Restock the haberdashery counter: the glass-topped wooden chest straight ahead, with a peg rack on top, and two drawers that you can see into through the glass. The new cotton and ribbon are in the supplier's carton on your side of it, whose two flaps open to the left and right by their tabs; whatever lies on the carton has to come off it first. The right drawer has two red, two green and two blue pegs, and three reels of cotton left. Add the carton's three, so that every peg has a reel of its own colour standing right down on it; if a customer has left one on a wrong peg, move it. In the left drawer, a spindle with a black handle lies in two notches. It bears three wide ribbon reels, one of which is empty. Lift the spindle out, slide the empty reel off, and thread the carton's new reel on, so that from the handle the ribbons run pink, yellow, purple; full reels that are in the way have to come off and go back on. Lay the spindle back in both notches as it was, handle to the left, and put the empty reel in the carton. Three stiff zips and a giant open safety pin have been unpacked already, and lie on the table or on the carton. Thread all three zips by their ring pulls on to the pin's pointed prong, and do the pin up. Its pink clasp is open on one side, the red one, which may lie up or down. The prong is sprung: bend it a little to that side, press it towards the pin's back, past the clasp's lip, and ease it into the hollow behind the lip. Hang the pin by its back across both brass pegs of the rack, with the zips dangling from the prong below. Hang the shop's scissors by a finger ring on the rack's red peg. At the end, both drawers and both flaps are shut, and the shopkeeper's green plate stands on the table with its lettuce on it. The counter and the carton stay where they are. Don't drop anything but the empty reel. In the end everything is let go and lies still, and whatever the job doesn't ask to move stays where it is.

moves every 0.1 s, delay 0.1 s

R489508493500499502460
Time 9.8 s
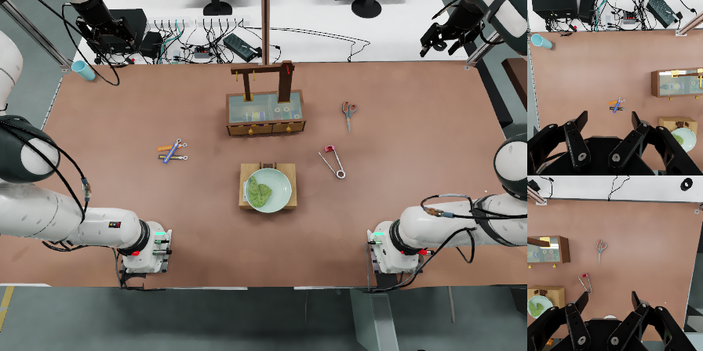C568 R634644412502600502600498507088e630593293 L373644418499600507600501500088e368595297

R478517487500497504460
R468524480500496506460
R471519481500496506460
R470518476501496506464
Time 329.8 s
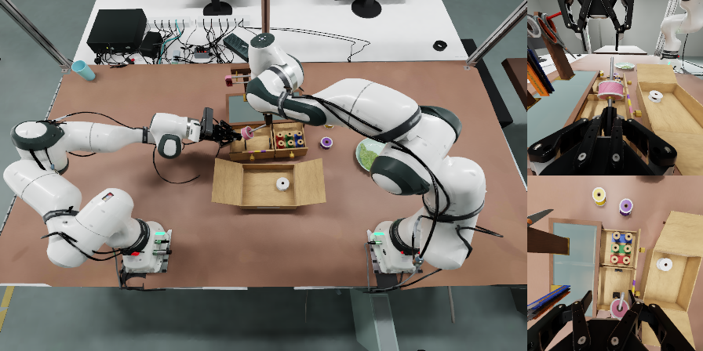C568 R497703395505600501518500402076e581618311 L467727385591541507508500400017e312668335

R551496509502491489500
R558498509502491487500
R548498505501492491500
R549500505501492491500
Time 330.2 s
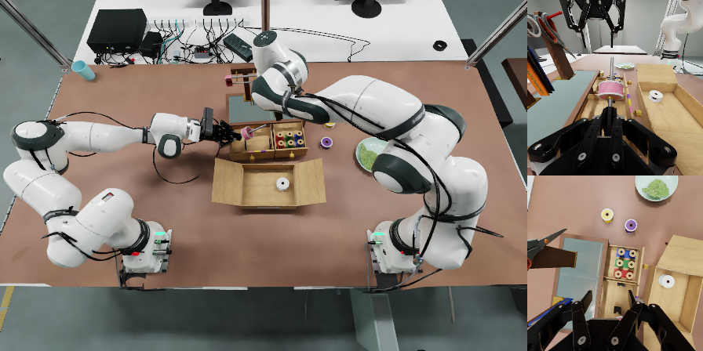C568 R508703399515599504524500403076e582617312 L467728385591542507508500400017e312668335

R552501505502491490500
R558502507503490488500
R547501503502492491500
R547504502502492491500
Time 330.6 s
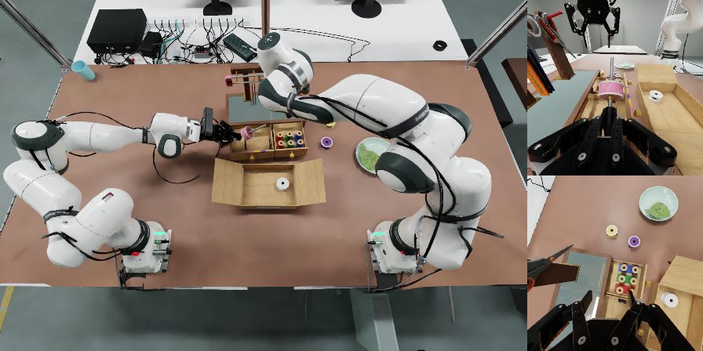C568 R519704404524597507529500404076e583616311 L467728385591542507508500400017e312668335

R548506504503491490500
R553509507503489489500
R543507503502491492500
R543509502502491492500
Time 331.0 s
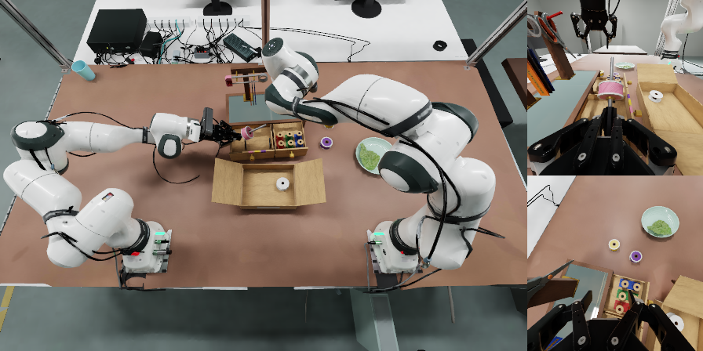C568 R530707408534593512533500406076e585614311 L467728385591542507508500400017e312668335

R545511503503490491500
R550514504504489489500
R540511500503490492500
R540515499502490492500
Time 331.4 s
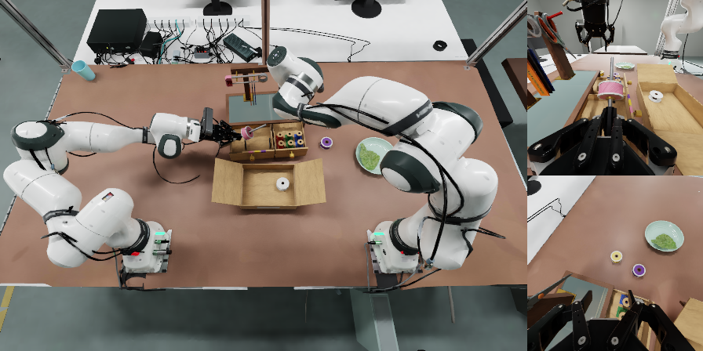C568 R541711412542589517538500408076e585613311 L467728385591541507508500400017e312668335

R540517499503489491500
R545521501504489490500
R536517498502491492500e515488495
R534521497503491492500
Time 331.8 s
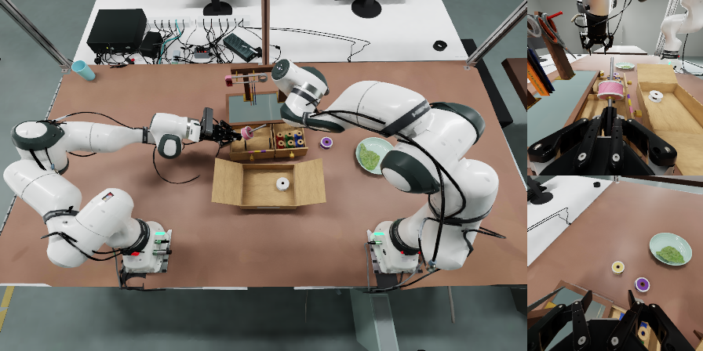C568 R551716415549584524544500410076e586613310 L467728385591541507508500400017e312668335

R533525498504491492500
R535532500505490491500
R528527497503492494500
R527532498502493494500
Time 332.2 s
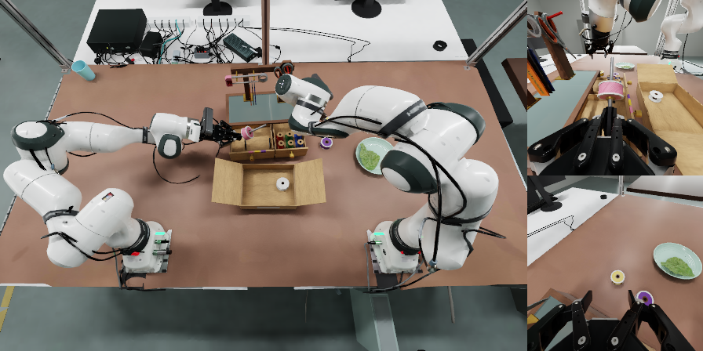C568 R560724417555577532550500414076e585614311 L467728385591541507508500400017e312668335

R525535500502493494500
R526541502503492493500
R521534500502494495500
R518535498501495496500
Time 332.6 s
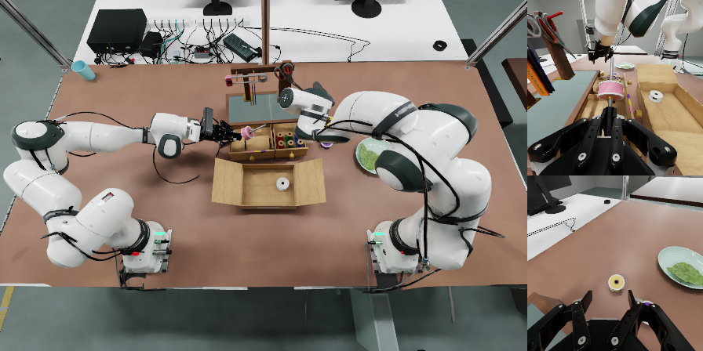C568 R565732419558573536553500415076e583616312 L467728385591541507508500400017e312668335

R515531497500495498500
R514529497500495498500
R514526496500496499500
R514523497500496499500
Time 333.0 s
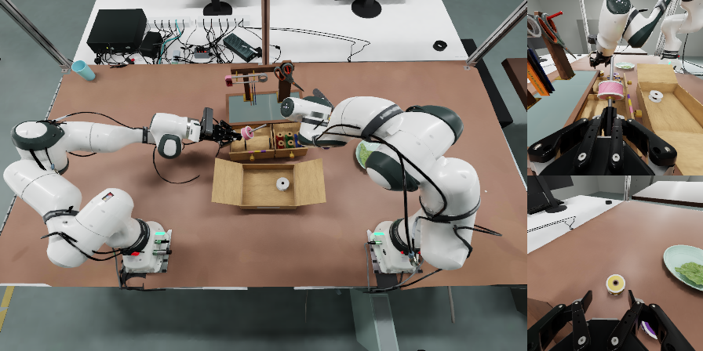C568 R568740420559571539555500416076e580620314 L467728385591541507508500400017e312668335

R513519497499496500500
R513516497499496500500
R513514497499497500500
R513513496499497500500
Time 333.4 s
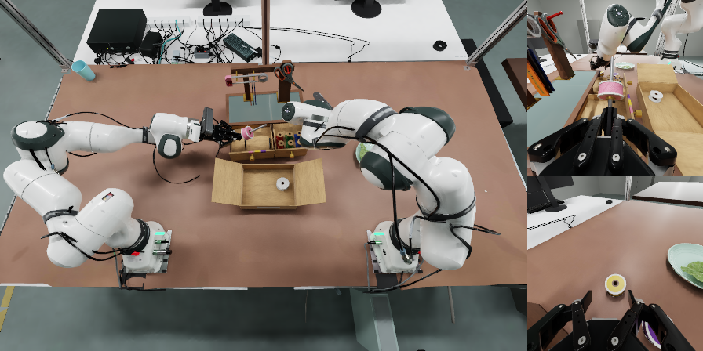C568 R570745421560570540555500417076e578622315 L467728385591541507508500400017e312668335

R511510495498497500500
R511510495498497500500
R511511496498497501500
R510510496498497501500
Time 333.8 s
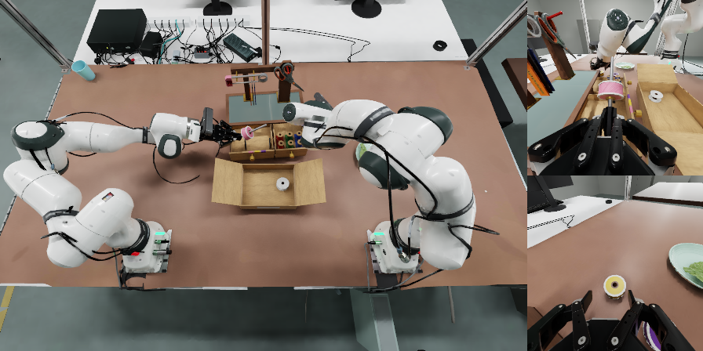C568 R571746422560570540555500416076e578623316 L467728385591541507508500400017e312668335

R509508495498497501500
R508507494498497500500
R506506493498496500500
R506506493498496500500
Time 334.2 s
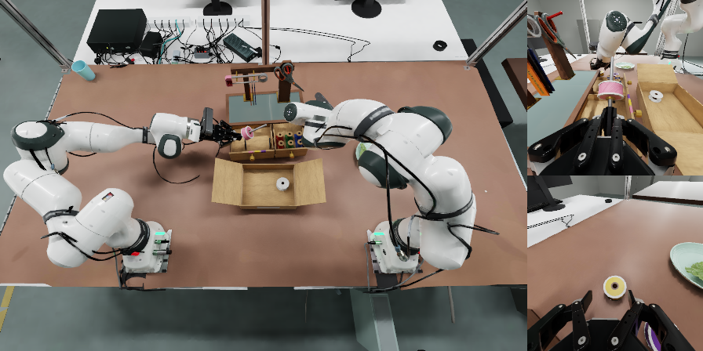C568 R572747423560570539555500416076e578624316 L467728385591541507508500400017e312668335

R506506493498496500500
R506505493498497501500
R505503493
R502499495
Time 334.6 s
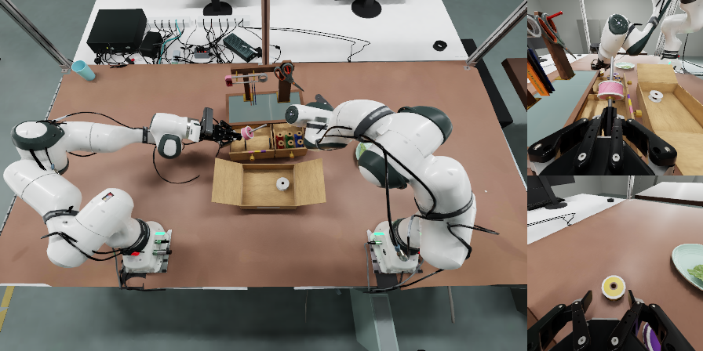C568 R573750422559570541558499418076e578623317 L467728385591541507508500400017e312668335

R500496495
R498495496
R498496497
R500498498
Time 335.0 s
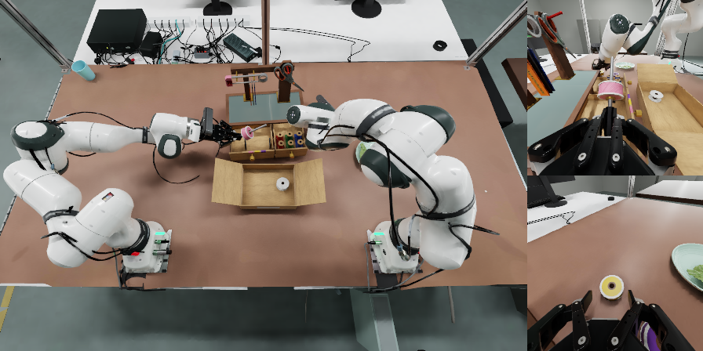C568 R573749421558571541558499419076e579623317 L467728385591542507508500400017e312668335

hold
hold
hold
hold
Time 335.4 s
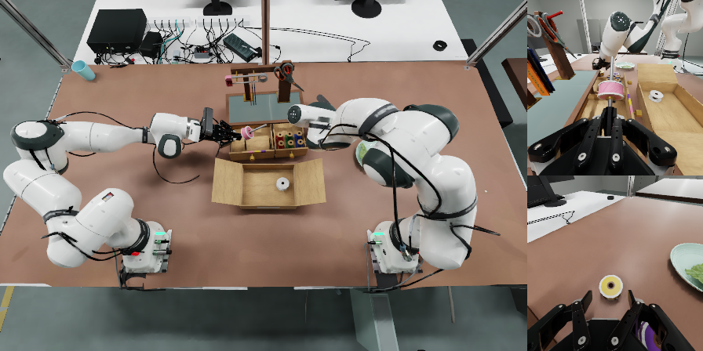C568 R573748421558571540558499418076e580622316 L467728385591542507508500400017e312668335

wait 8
R500501502
R501501502
R508507507
R514512511
R515514513
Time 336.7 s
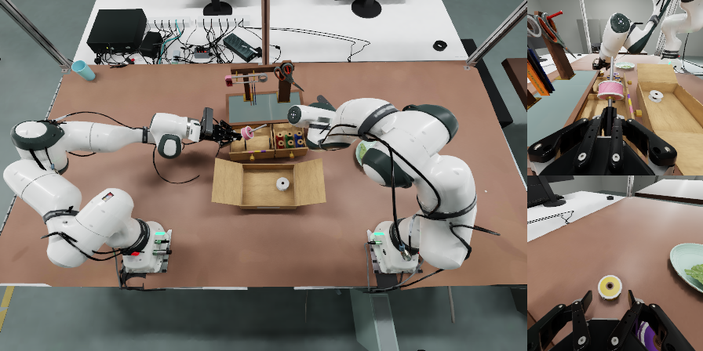C568 R575749421558571540557499418076e580622317 L467728385591542507508500400017e312668335

R513514513
R508511511
R503507510
R500504508
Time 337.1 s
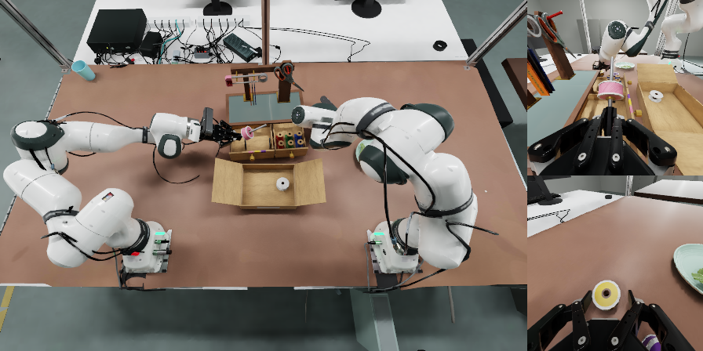C568 R579753423559571539557498418076e580624319 L467728385591542507508500400017e312668335

R499502507
R498501507
R499500506
R499500506
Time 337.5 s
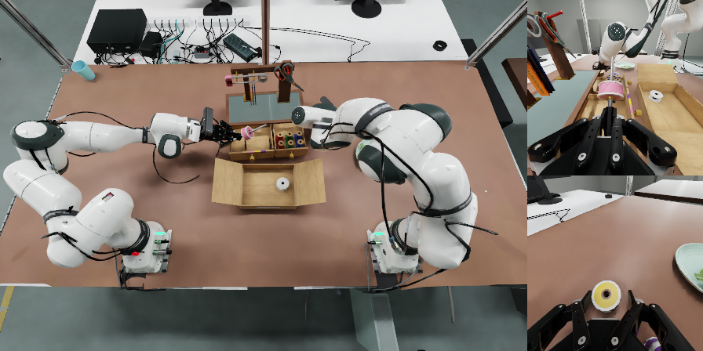C568 R580754423559571539557498418076e579625320 L467728385591542507508500400017e312668335

R499500506
R499500506
R500500505
R500500504501500500460
R499500502501500500460
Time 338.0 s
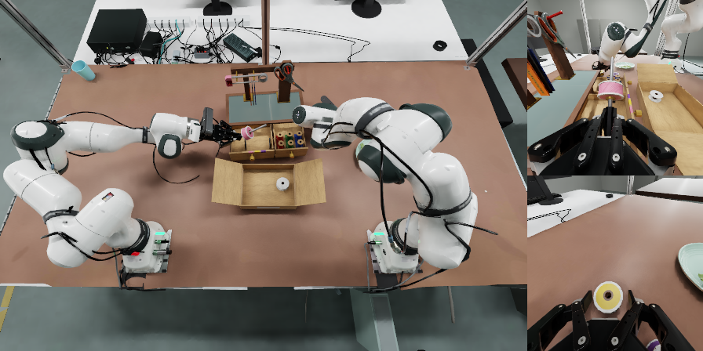C568 R580754424558571540557499418076e579625320 L467728385591542507508500400017e312668335

R499500500500500499460
R499500499500500499460
R500500499500500499460
R500500499500500500460
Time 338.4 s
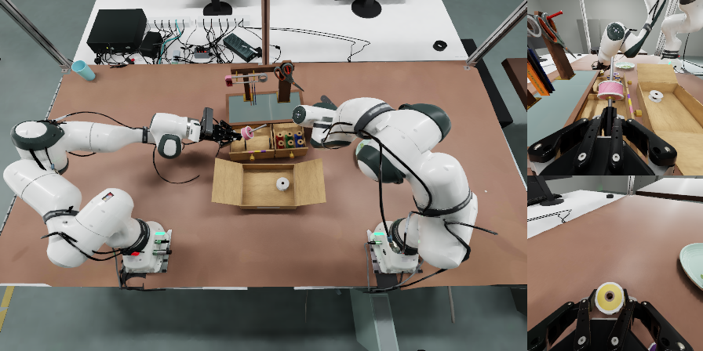C568 R579754425558571540558499418057e579625320 L467728385591542507508500400017e312668335

R500484499500500500460
R500469499
R493456493498502502490
R488446485496504505490
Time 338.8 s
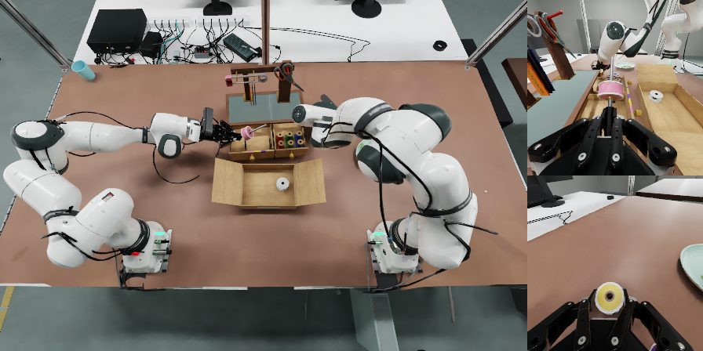C568 R579752426558570541557500418057e580624319 L467728385591542507508500400017e312668335

R476445471491507511490
R467448458487509517490
R462451448485511521490
R462453444485511522490
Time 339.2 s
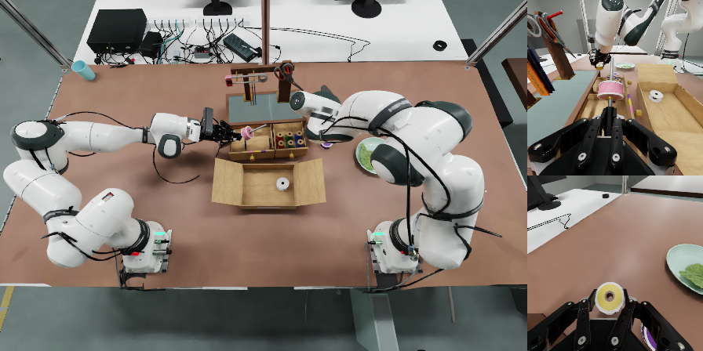C568 R570737420553579532550502413057e586616315 L467728385591542507508500400017e312668335

R466454442485511523490
R468455441485511524490
R468456441486511525490
R467455442487511525490
